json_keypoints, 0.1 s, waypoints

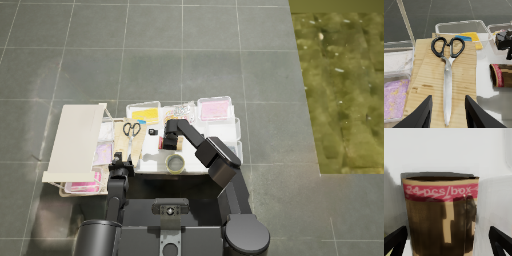R 481 48 29, 2 13 -99, 100 -6 1, 88. L 361 233 152, 87 0 -49, -1 -100 0, 35. Camera 19 -44 1311, 38 -1 -92, 0 -100 1
{"right": {"points": [479.5, 32.5, 147.7, 427.4, 51.7, 28.3, 535.6, 44.8, 29.2]}, "left": {"points": [256.1, 233.1, 210.7, 360.5, 205.0, 151.7, 360.9, 260.4, 151.9]}}

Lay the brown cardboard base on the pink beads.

{"right": {"points": [476.8, 40.8, 133.8, 423.0, 59.0, 14.8, 532.0, 53.6, 14.8]}, "left": {"points": [255.8, 233.6, 211.3, 360.3, 204.9, 152.6, 360.6, 261.2, 152.5]}}
